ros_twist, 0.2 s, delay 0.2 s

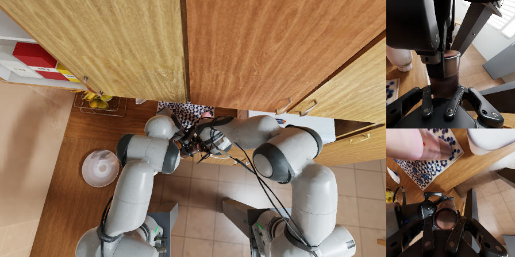R 420 22 234, -7 49 -87, -69 -65 -32, 59. L 402 49 165, -59 -51 -62, -80 48 36, 60. Camera 204 63 1457, 26 -1 -96, -3 -100 0

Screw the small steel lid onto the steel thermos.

right_twist: {linear: {x: 0.000, y: -0.001, z: -0.002}, angular: {x: 0.00, y: 0.00, z: 0.00}}
right_gripper: {position: 0.019}
left_twist: {linear: {x: -0.002, y: 0.002, z: -0.010}, angular: {x: 0.00, y: -0.02, z: -0.01}}
left_gripper: {position: 0.019}
